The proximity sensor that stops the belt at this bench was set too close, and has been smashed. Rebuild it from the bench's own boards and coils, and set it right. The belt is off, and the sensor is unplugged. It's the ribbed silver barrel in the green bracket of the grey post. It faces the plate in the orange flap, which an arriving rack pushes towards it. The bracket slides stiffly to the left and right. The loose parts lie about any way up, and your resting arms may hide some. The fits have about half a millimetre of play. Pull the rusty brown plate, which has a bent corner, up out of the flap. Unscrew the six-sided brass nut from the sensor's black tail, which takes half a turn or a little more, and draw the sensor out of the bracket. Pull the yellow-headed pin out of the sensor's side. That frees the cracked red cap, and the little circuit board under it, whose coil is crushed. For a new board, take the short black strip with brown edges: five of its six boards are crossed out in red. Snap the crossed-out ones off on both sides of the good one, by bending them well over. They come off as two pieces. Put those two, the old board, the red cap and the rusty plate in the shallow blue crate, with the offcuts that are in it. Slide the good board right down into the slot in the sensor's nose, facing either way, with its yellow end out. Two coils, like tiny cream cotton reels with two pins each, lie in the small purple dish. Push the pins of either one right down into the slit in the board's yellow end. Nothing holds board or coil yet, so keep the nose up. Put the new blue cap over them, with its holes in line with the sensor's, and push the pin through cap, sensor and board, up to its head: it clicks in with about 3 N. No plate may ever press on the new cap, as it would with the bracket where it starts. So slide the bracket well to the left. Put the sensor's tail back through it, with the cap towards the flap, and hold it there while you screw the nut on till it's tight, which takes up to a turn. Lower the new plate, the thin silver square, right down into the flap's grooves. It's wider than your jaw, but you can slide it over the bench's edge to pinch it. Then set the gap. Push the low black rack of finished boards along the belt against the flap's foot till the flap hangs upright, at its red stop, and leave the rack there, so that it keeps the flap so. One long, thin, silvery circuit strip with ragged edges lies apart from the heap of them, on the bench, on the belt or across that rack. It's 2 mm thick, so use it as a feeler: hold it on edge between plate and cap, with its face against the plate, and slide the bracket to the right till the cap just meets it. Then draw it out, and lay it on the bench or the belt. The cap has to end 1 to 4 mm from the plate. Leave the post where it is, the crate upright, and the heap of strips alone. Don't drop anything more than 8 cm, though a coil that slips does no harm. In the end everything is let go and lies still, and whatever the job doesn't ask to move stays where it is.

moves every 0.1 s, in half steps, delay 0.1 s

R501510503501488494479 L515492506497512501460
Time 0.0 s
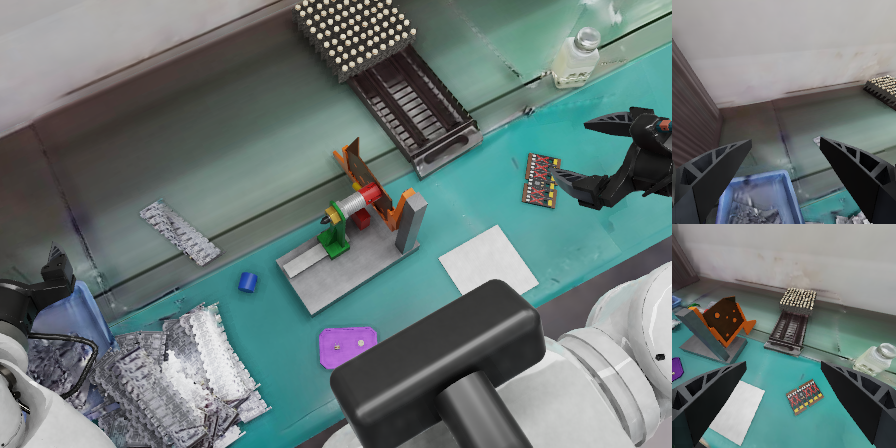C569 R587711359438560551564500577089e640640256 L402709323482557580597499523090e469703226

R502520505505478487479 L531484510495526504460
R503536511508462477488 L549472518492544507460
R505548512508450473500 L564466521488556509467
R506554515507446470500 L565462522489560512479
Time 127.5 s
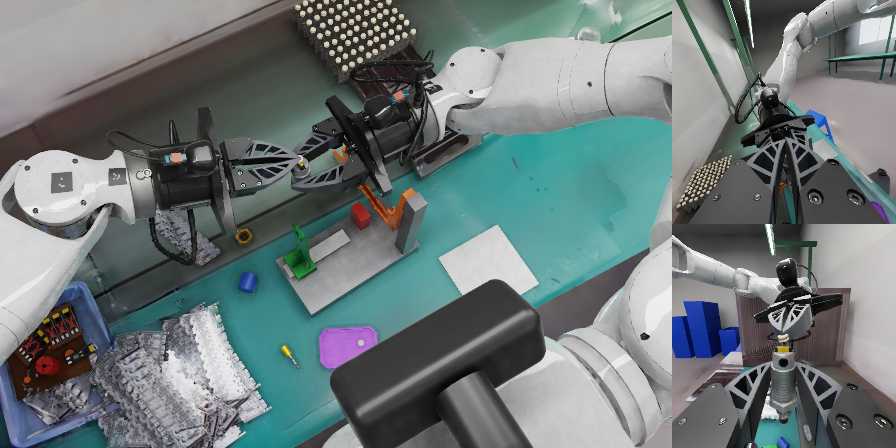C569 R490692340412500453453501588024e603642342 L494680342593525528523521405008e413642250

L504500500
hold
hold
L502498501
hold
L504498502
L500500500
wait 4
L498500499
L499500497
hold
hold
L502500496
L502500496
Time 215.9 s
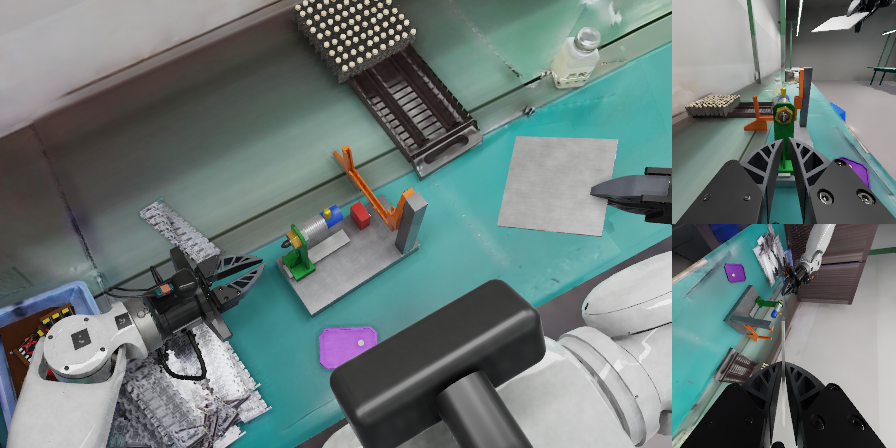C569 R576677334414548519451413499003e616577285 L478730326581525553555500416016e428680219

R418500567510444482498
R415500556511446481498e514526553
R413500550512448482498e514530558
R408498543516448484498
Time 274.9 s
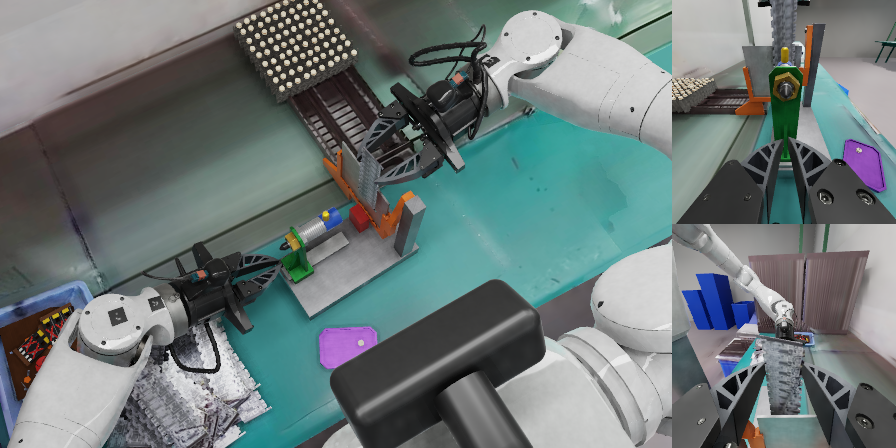C569 R516707350418521446445501584040e615659329 L484742330576542549554500416016e424675229

R499508497 L506500506
R499504497
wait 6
R504500502 L511500506
R507498504502502501490 L521498512
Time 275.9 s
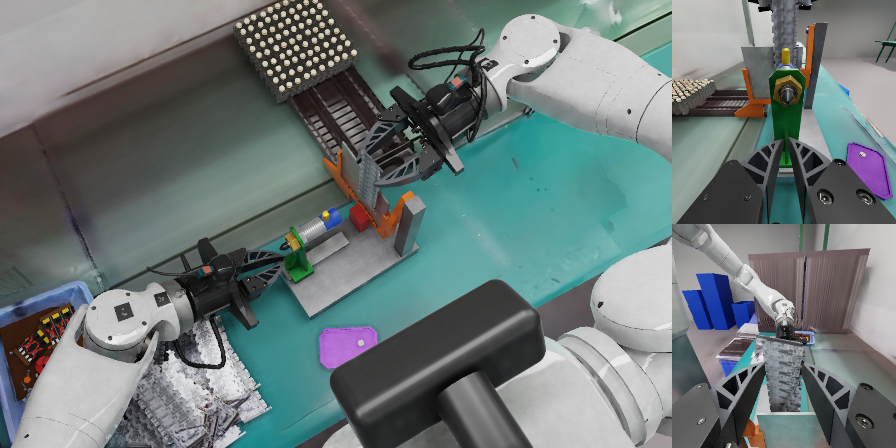C569 R516708350419521446445502584040e615660329 L485743331576542549554500416016e424676230

R508498507 L525496512
R508496507 L522498510
R506498506 L517500507
R506498506 L513500505
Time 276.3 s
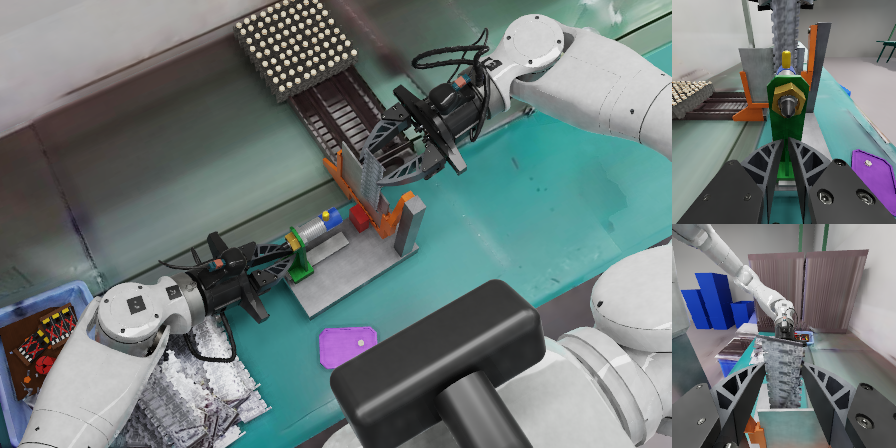C569 R517708350418521447446501584040e615660329 L489742333576542549554501416016e425677232

R504498505 L513502505
R503498504 L515502506
R503498504 L520500509
R502496501 L522498510
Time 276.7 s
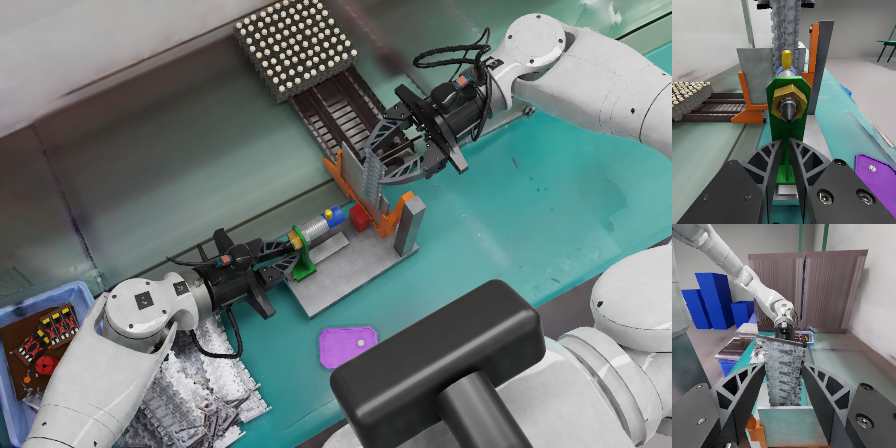C569 R517708350418522447446501584040e615660329 L491742335576542549554501416016e426678233

R502496501 L520498509
L518498508
Re499488506 L518498508
Re498488508 L518498508
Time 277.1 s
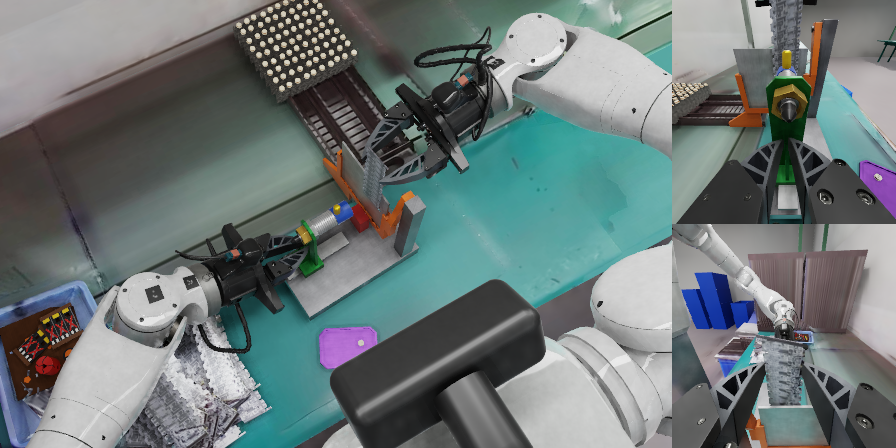C569 R517707351418521447446501584040e615659329 L494742337576542549554501416016e427679235

L517498507
L515498506
L513498505
L513498505
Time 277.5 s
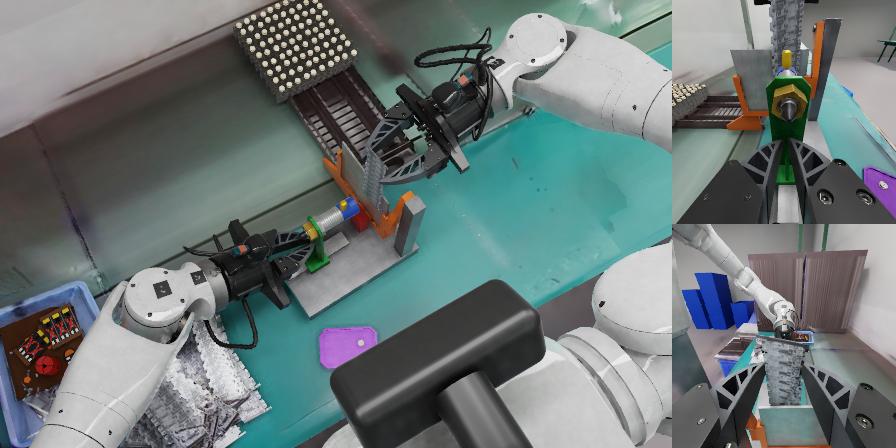C569 R517707350418522447446501584040e615658330 L496742338576542549554501416016e428680236

L513498505
L513498505
L511498504
L511498504
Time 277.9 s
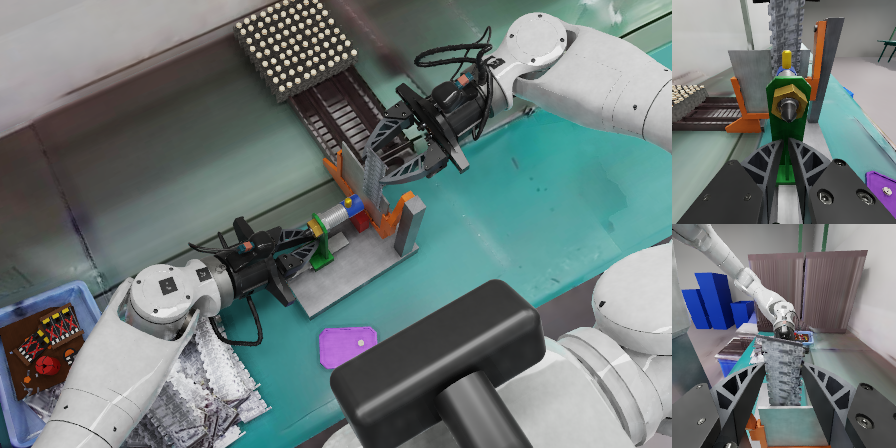C569 R517707350418522447446501584040e615658330 L498742339576542549554501416016e429680237

L511498504
L511498504
L511498504
L510498503e508508498
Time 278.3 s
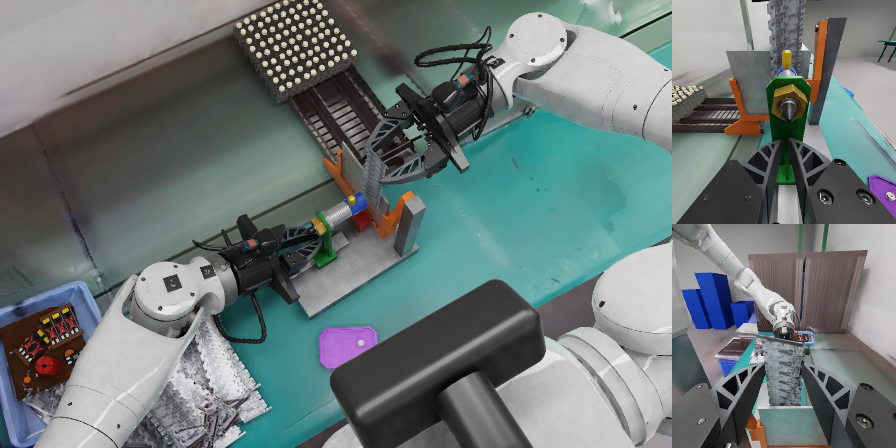C569 R517707350418522447446501584040e615658330 L499742340576542549554501416016e429681238

Re496490507 L510498503e508510498
Re496490507 L510498503
L510498503
L510498503
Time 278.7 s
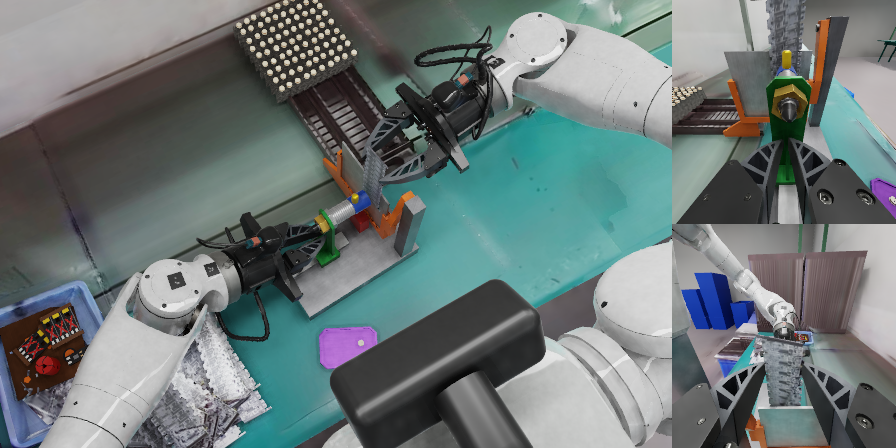C569 R517707350418522447446501584040e615657330 L500742341576542549554501416016e430682238

L508498502
L504498500
L504498500
L503498499
L503498499
L503498499
L503498499
L503498499
L503498499
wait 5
L503500499
hold
hold
hold
L505500503
L505500503
